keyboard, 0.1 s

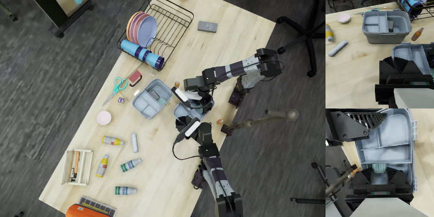R 197 1182 227, 0 88 -47, -55 40 73, 38. L 76 1152 159, -61 51 60, 71 1 71, 4. Camera 1244, -1 98 19, 100 1 0

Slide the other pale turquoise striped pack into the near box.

R> x38 L> x4
